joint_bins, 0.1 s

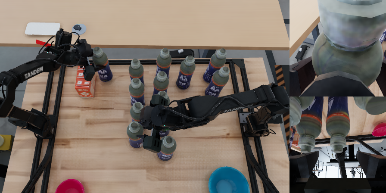R joints 10 101 95 -39 15 15, -44 24 248, 13 71 -69, -98 18 0, 79. L joints 66 80 46 -7 39 29, 284 207 164, 26 -81 -52, -95 -30 0, 64. Camera -293 4 1018, 42 1 -91, -1 -100 -1

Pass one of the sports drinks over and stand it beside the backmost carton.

128 127 128 128 128 128 198 128 129 126 131 128 129 74
